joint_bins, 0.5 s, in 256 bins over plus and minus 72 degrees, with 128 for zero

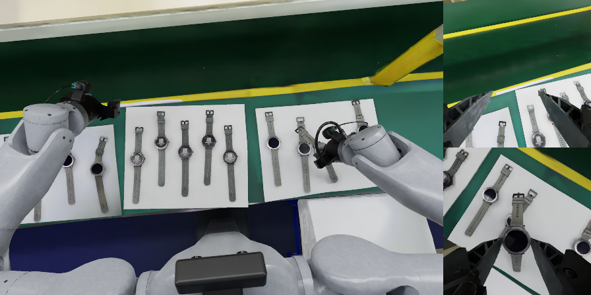R joints -59 9 24 -124 77 45 0, 263 -327 103, 17 11 -98, 51 -86 -1, 45. L joints 65 -14 -55 -112 -91 51 21, 453 295 190, 54 -14 -83, -28 -96 -2, 83. Camera 159 -9 990, 16 -2 -99, -10 -100 0

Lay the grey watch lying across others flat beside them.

132 128 124 138 180 119 91 107 119 131 139 128 126 125 128 255
